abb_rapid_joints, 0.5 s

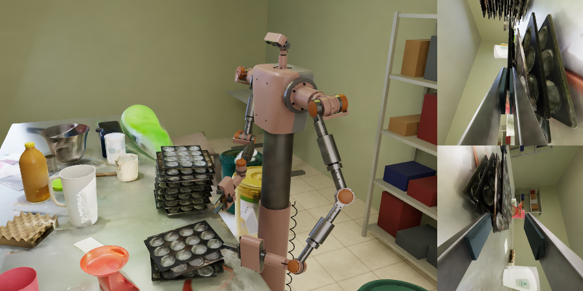R joints 107 -103 -144 -60 -84 12 8, 411 168 142, 74 66 -17, 19 4 98, 42. L joints -84 -57 118 -51 16 -68 53, 454 424 106, 63 -78 -3, -8 -2 -100, 3. Camera 949 1675 1035, -32 -88 -34, -94 35 0
T_ROB_R: MoveAbsJ [106.9,-103.0,-144.3,-60.0,-84.2,11.9,8.1], vmax, fine, tool0;
T_ROB_R: g_MoveTo 41.8;
T_ROB_L: MoveAbsJ [-84.1,-56.5,117.9,-51.4,16.4,-67.7,52.8], vmax, fine, tool0;
T_ROB_L: g_MoveTo 2.8;

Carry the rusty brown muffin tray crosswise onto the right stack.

T_ROB_R: MoveAbsJ [112.6,-105.0,-149.8,-54.3,-83.4,15.5,14.4], vmax, fine, tool0;
T_ROB_L: MoveAbsJ [-73.4,-51.1,115.7,-71.7,15.6,-55.1,47.6], vmax, fine, tool0;
T_ROB_L: g_MoveTo 0.0;
